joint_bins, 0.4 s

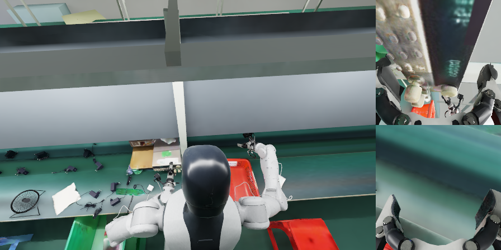R joints -65 -41 90 -77 -39 -31 47, 555 -443 158, 74 31 -60, 38 -93 -2, 120. L joints 89 -45 -37 -117 -23 -13 49, 383 165 150, 99 -13 -9, 9 -1 100, 116. Camera -90 42 1258, 62 -2 -79, -6 -100 -3

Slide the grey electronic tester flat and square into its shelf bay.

128 128 128 128 128 128 128 255 128 133 126 120 124 132 129 243
